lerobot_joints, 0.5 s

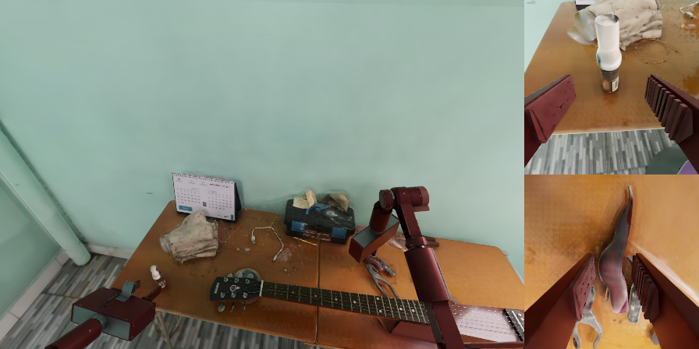R joints 135 -81 -93 -71 1 106 -33, 568 -376 30, 7 -14 -99, 50 -85 16, 31. L joints 99 86 -73 -114 2 45 -1, 455 318 76, 77 -23 -60, -29 -96 0, 60. Base. Camera 102 1 781, 77 -3 -64, -3 -100 0
{"right_j1.pos": 135.2, "right_j2.pos": -81.4, "right_j3.pos": -93.0, "right_j4.pos": -70.6, "right_j5.pos": 0.7, "right_j6.pos": 105.6, "right_j7.pos": -32.7, "right_grip.pos": 34, "left_j1.pos": 99.3, "left_j2.pos": 86.4, "left_j3.pos": -72.7, "left_j4.pos": -114.0, "left_j5.pos": 1.9, "left_j6.pos": 45.2, "left_j7.pos": -1.2, "left_grip.pos": 65, "forward.pos": 0.0, "left.pos": 0.0, "turn_left.pos": 0.0}

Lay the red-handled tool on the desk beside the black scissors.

{"right_j1.pos": 134.9, "right_j2.pos": -81.4, "right_j3.pos": -93.1, "right_j4.pos": -69.8, "right_j5.pos": 0.7, "right_j6.pos": 104.5, "right_j7.pos": -32.6, "right_grip.pos": 34, "left_j1.pos": 99.3, "left_j2.pos": 86.4, "left_j3.pos": -72.7, "left_j4.pos": -114.0, "left_j5.pos": 1.9, "left_j6.pos": 45.2, "left_j7.pos": -1.2, "left_grip.pos": 65, "forward.pos": 0.0, "left.pos": 0.0, "turn_left.pos": 0.0}
